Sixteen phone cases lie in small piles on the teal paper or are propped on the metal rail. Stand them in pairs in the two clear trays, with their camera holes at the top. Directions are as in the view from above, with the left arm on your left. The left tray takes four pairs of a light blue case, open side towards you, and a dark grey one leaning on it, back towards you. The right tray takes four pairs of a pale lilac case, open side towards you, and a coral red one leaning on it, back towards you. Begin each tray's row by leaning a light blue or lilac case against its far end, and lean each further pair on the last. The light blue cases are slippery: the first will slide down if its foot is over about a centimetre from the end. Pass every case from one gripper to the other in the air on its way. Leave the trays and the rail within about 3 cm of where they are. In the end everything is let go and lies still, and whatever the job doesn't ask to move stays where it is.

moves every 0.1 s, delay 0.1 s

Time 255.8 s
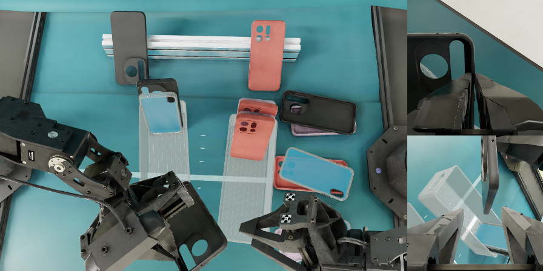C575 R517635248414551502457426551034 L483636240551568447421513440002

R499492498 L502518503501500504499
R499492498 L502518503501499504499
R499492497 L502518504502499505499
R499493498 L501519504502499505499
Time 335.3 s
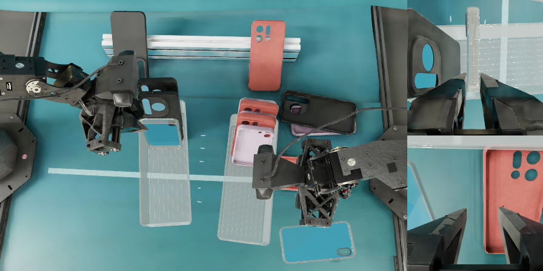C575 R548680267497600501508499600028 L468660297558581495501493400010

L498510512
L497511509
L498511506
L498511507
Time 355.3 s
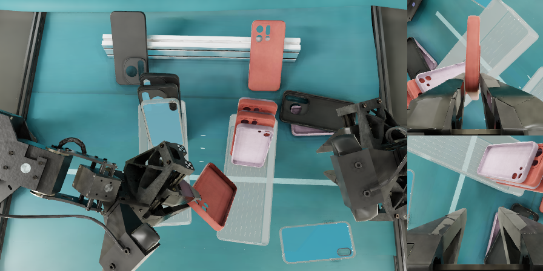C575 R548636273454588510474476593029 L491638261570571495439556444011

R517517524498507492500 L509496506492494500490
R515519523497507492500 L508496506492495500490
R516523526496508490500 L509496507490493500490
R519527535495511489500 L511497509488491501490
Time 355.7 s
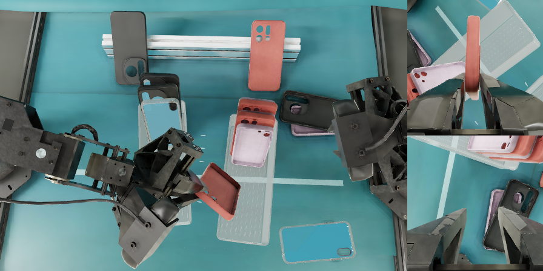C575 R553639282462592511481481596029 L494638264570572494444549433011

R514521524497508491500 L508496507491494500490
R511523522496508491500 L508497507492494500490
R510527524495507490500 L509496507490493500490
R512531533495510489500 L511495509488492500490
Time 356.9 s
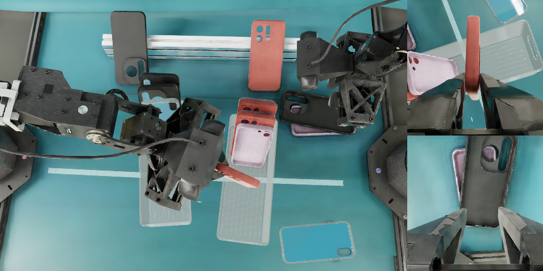C575 R557658308486599508507493600029 L503639272568573489465519408011

R502525518495506494500 L508494507492494499490
R499524518496506495500 L508495507491494500490
R494527521496506494500 L510495507489493500490
R494529522496506494500 L511495510489492500490
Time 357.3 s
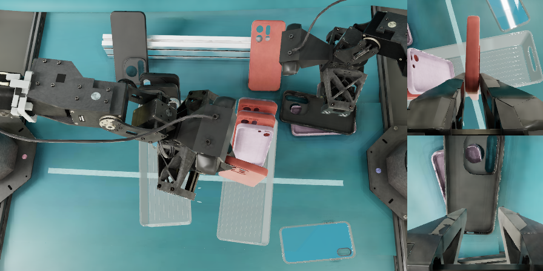C575 R556666315494600504515497599029 L506639275567573487473507404011

R495525519496506495500 L513496513488490500490
R494521515497505496500 L514499514486489501490
R497514509498504497500 L511505513489491500490
R500507503498502498500 L508511511492494499490
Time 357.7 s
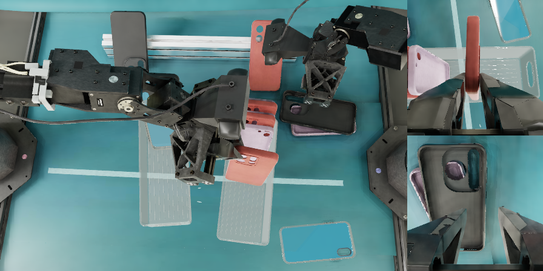C575 R553674321499600501520499598029 L510640280567573485486492401011

R502503501 L505517509496498498490
R503502501 L501524507
R503503500 L500519506
R503502500 L499516504
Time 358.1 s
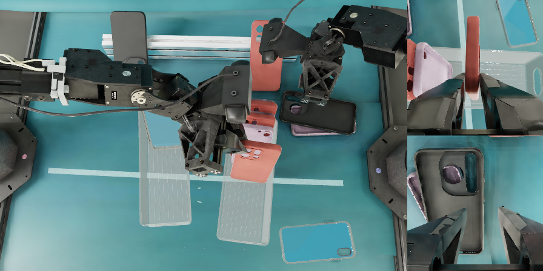C575 R553674321500600501521499598029 L513646284568571483490487401011

R503502500 L499515503
R503502500 L499514502
R503502500 L499512503
R503502500 L499510503
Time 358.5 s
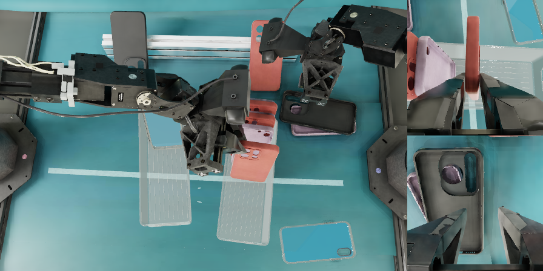C575 R553674321500600501521499598029 L513652285568571483490487401011

R503502500 L498507502
R503502500 L498506501
R503502500 L498507502
R504503499 L499507502
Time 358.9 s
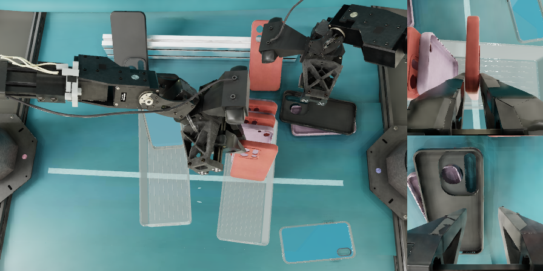C575 R552674322500600501521499598029 L513655286568571483490487401011

R503502499 L498505501
R503502499 L498502500
R503502500
R503502500
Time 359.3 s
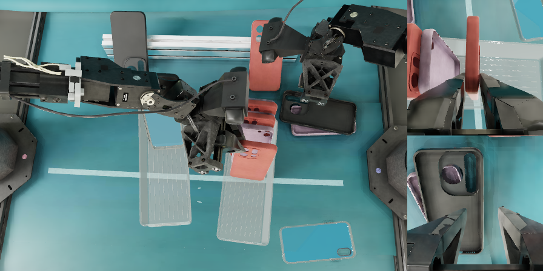C575 R552674322500600501521499598029 L513656286568571483490486401011

R503503499
R503502499
R503502500
R503502500 L499498499
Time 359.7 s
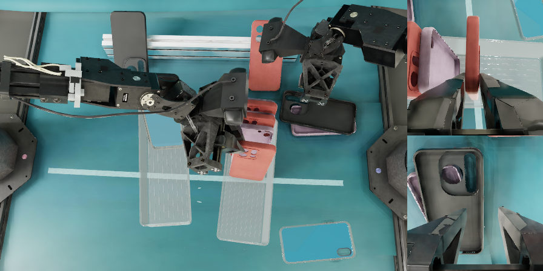C575 R552674322500600501521499598029 L512657286568571483490487401011

R503502500 L500497500
R503502500 L500497501
R504503499 L500498500
R503502499 L500497500
R501502499 L500497500
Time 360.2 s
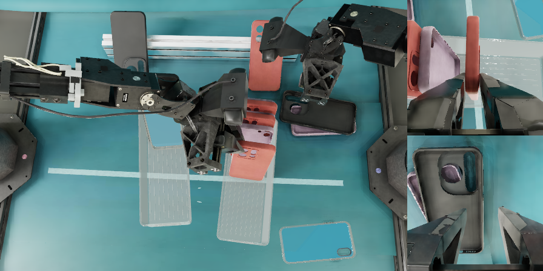C575 R553674322500600501522499598029 L512657286568571483490487401011

R501502499 L500497500
R501502499 L500497500
R501501499 L500497499
R502501499 L500496500
L500497499
L500497500
L500497500
R501501499 L500496500
L500497500
L500498500
L500498500
R501501499 L500498500
L500498500
L500497503
L501496505
L501495508
L502494506
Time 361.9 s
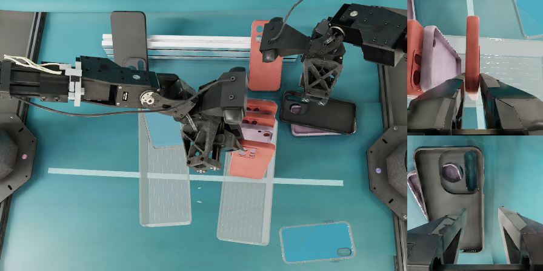C575 R553674321501600500521500598029 L512657287568572483489487401011

L503495506
L504496506
L504496506
L504498504
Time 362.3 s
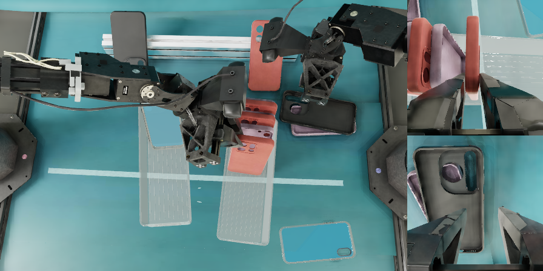C575 R553674321501600500521500598029 L512657289568572483489487401011

L504501502
L504503501
L504505501
L503507501
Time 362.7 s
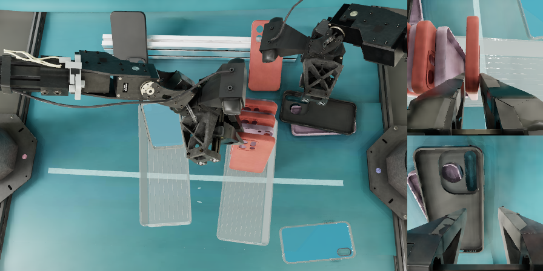C575 R553675321501600500521500598029 L512657290569571483489487401011

L502509500
L501511500
L501512500
L500513500
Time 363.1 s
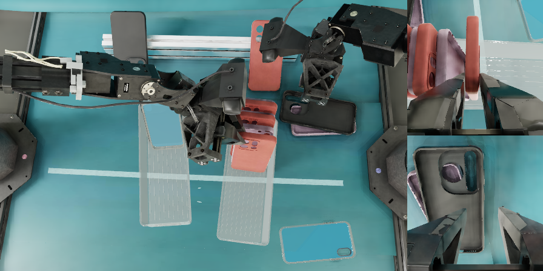C575 R553675321501600500521500598029 L513657290569570483489487401011

L500513500
L500512499
L500513500
L500513500
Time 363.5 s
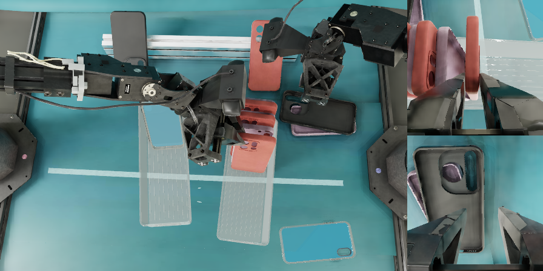C575 R553675321501600500521500598029 L513659290569570483489488401011

L500513500
L500512500
L500513500
L500514500
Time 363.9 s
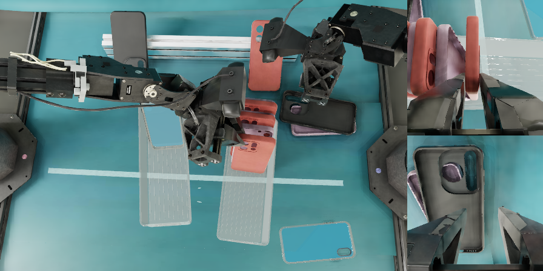C575 R553675321501600500522500598029 L513660290570570483489487401011

L500514500
L500500500500500500490
L500500500
L499502501
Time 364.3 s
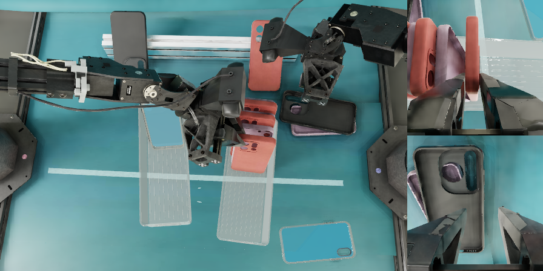C575 R553675321501600500522500598029 L513660290570569483489487401011

L500502501
R501504500
R501506500
R502508499
R502509499
R502508500
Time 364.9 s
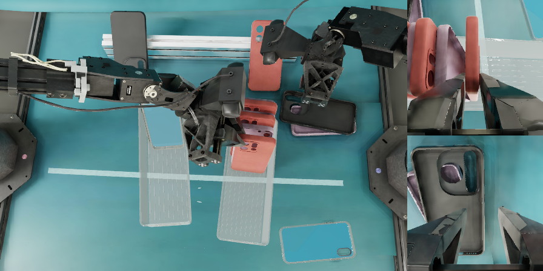C575 R554677321501600500522500598029 L513660290570569483489487401011

R502508500500499501500
R502508499
R502508500
R502509499
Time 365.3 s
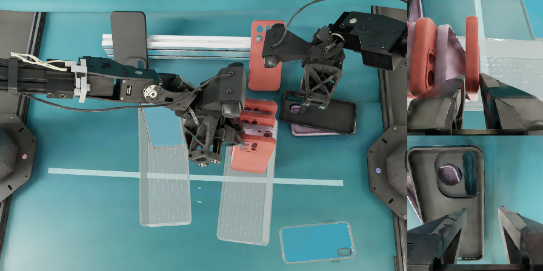C575 R554679321500600500521500598029 L513660290570569483489487401011

R502509499500499500500
R502508499
R502508499
R502508500
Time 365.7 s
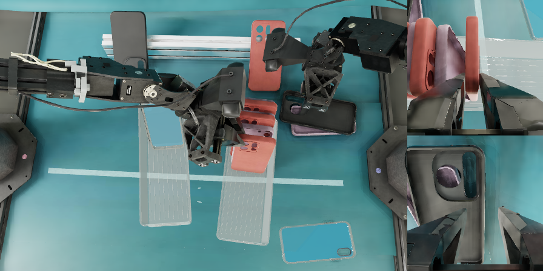C575 R555682321500600500520500598029 L513660290570569483489487401011

R501508500500499500500
R502509499
R502509499
R502509499
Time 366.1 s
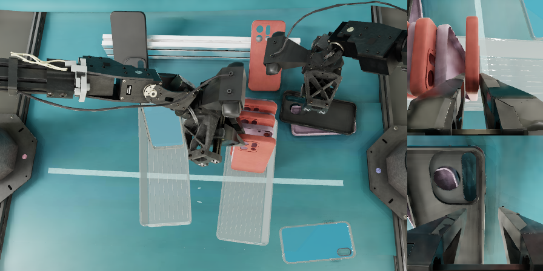C575 R556685321500600500520500598029 L513660290570570483489487401011

R500508499
R500508500
R500508500
R500508500
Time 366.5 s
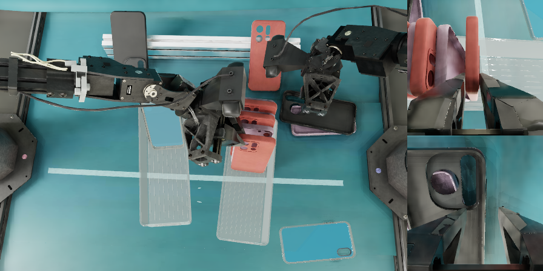C575 R556688321500600500520500598029 L513660290570570483489487401011

R501508499
R501507499
R500506499
R500505499
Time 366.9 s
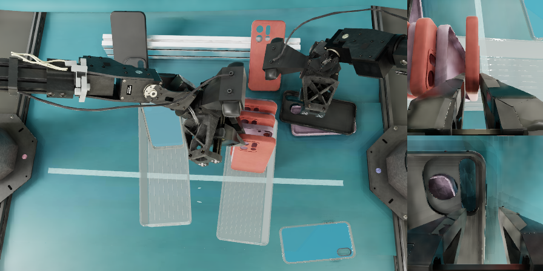C575 R556690321500600500520500598029 L513660290570570483489487401011

R500505499
R500505499
R500505499
R500500500
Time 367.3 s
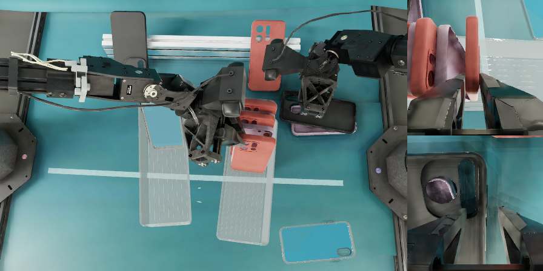C575 R556692321499600500520500598029 L513660290570570483489487401011

R500500500
R500499499
R499498500
R499498500
R499497500
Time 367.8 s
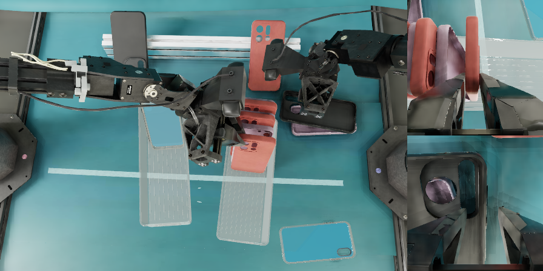C575 R556692321499600500520500598029 L513660290570570483489487401011

R499497501
R498497501
R498497501
R498497501501500501471 L500500499500500500514
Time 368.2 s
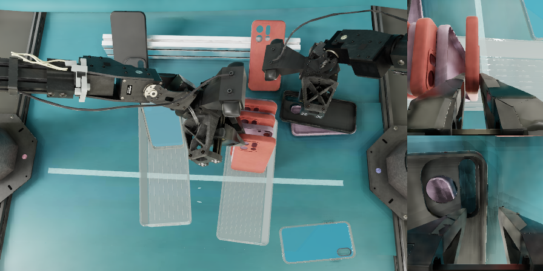C575 R556691321500600500520500598029 L513660290570570483489487401011

R498497502501500501471 L500501499500500500506
R497496502501500501485
R498496501 L500496497
R498497501 L498496497
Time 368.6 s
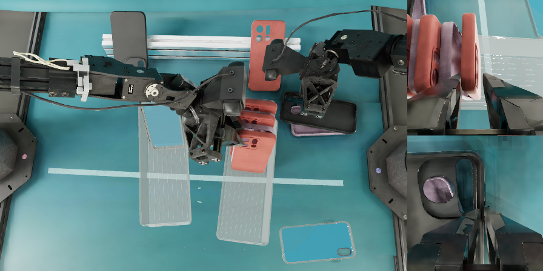C575 R556691321500600500520500598002 L513661291569570484490487401017

R498496502 L497494496
R498497502 L494491498
R498496501 L491487498
R498494501 L486482498
R498490502 L483475500
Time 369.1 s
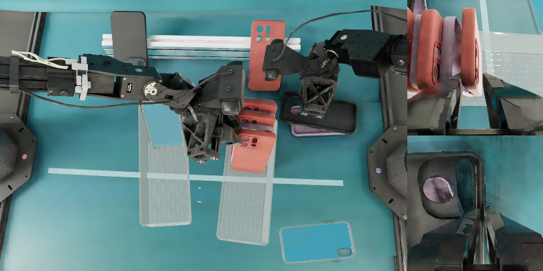C575 R556691321500600500520500598002 L512661292568571484490488401017

R497477501 L474468496502502497500
R497465501501499502499 L466462493504503496500
R495453493501495505499 L459459482509506495500
R495448484500492507499 L455459474513508494500
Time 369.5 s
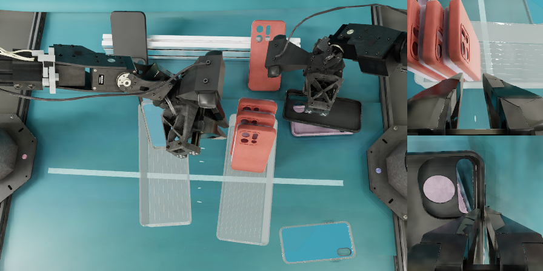C575 R557685320500600499519501598002 L503653293570570486488492401017

R493453476499489509499 L461465467514510494517
R489459471499487510499 L467471465514510494517
R489466471498488510499 L472476470512509494510
R487470470498488510499 L475478471512509494500
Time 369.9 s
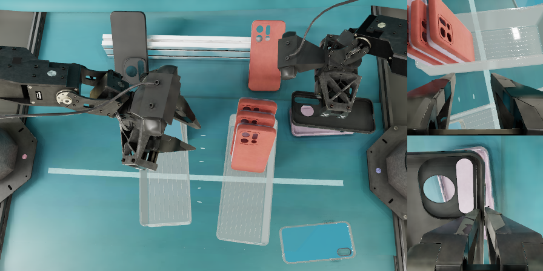C575 R557670312491600497507504600002 L490642285573568491479509403033

R486470469498487510499 L477480471513508495500
R485472469498487509499 L479481471512508495500
R483473469498487509499 L481483471513509495500
R480472468498487510499 L483485472513509495500
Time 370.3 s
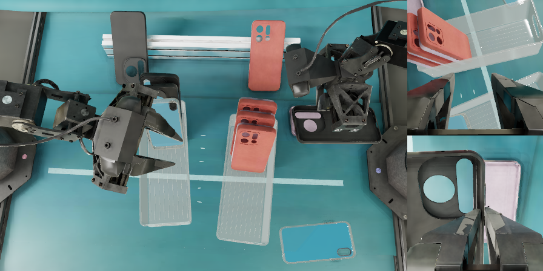C575 R555662303482598492492507599002 L483636278576565495472525407033

R480472470498488510499 L484486472512509495500
R477473469497487510499 L486487472512509495500
R475474469497487511499 L488488472513509496500
R475475468498487511499 L490489472513509496500
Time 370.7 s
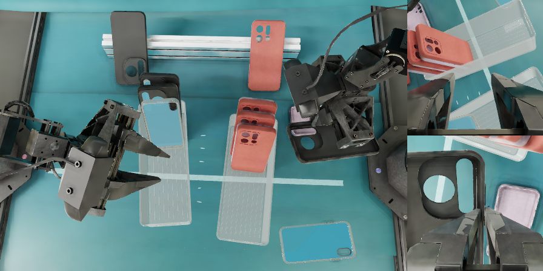C575 R549655293474596485477509597002 L479632270579562497466540415033

R473475468498487510499 L493489472512509495500
R471476468498487510499 L496488473512508495500
R469477468497487510499 L497487472512508494500
R468479469497488510499 L501488471512509494500
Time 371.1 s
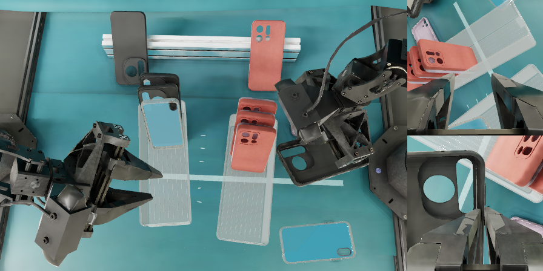C575 R542649283467592479462508592002 L477630263581559500461555426033

R467479469497488510499 L503491471511509495500
R466480469497488510499 L505492472511508495500
R476485477498491508499 L503493479507506497500
R475486478498492507499 L505496478507506497500
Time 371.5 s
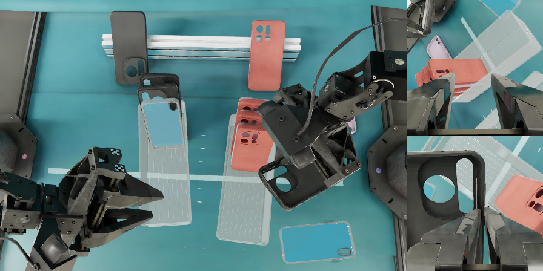C575 R533645275462588471449506586002 L478629256584554501458566438033

R470484476498491508499 L507496477508506496500
R465482470497489509499 L509495474510507495500
R475486477497492507499 L505496477506506497500
R474487478498492507499 L504496483504504498500
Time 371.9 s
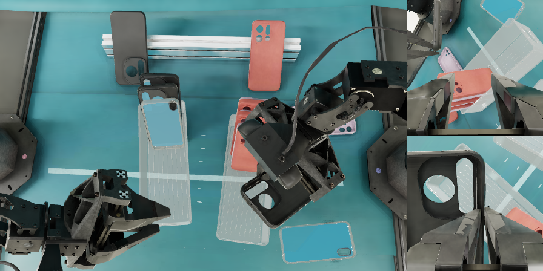C575 R525642268459585465440504580002 L480629251586551501457574449033

R469485476498491508499 L504496486503504498500
R465485472497490509499 L505497485504504498500
R475486478497492507499 L502496486502503498500
R477488481498494506499 L500496488500503498500
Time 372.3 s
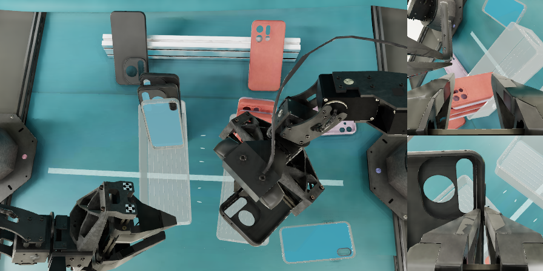C575 R516641262458581460432501574002 L483629249587550502457577454033

R477488482498494506499 L498496490
R477488480498494506499 L498497492
R479488482498494506499 L498496492
R482489485498495505499 L498497493
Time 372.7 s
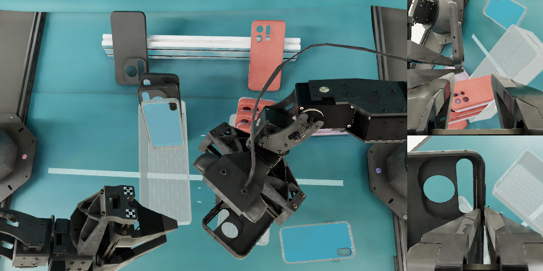C575 R509640258457579456428499569002 L483629248587549501457578455033

R486488488498497505499 L498497492
R489489489498497504499 L498497492
R490489489499497504499 L498496492
R490490490499497504499 L498497492
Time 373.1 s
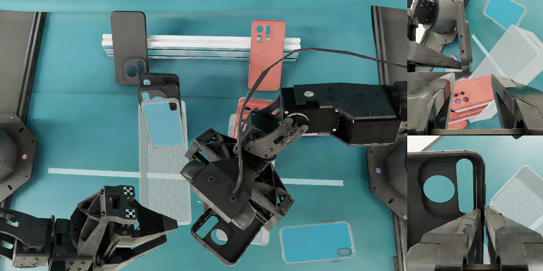C575 R505640256456577454426498567002 L483629248587549501457578455033

R490489489499497504499 L498497492
R489490489498497504499 L498497494
R492489490498498503499 L499497494
R495490492499498503499 L499497494
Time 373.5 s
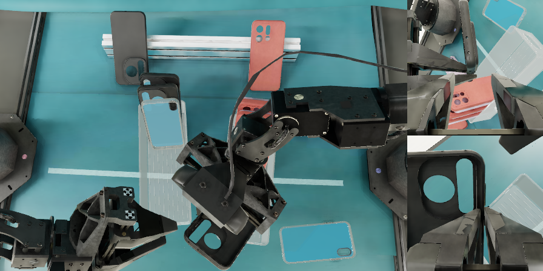C575 R502640255456576452424497565002 L483629248587549501457578455033

R496489493499499503499 L499497494
R497489493499499503499 L498496494
R498489493499499503499 L499497494
R498489493499499503499 L499498496
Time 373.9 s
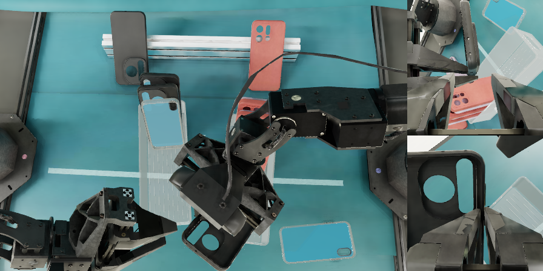C575 R502640255456576452424497565002 L483629247587549501457578455033

R497490494 L499497496
R498490495 L499499497
R498490494 L499499496
R498490494 L499499496
R498489494 L499499497
R498490494 L499498497
R499490494 L499499497
R498490494 L499498496
R498489494 L499498496
R498490494 L499498497
R498491494 L499499497
R498489494 L499498497
R498490495 L499499497
R499491495 L499499497
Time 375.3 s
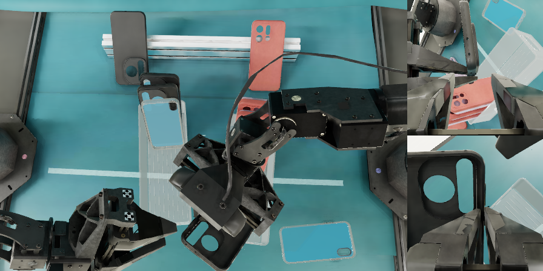C575 R502639254456576452424497565002 L483628247587549500457578455033

R499492496 L499498496
R499492495 L499499497
R499491496 L499499497
R499493496 L499498497
R499492496 L499498497
R499492496 L499498496
R499491495 L502500498
R499492496 L506504499
R499493496 L512506501
R499492496 L514508503499500499500
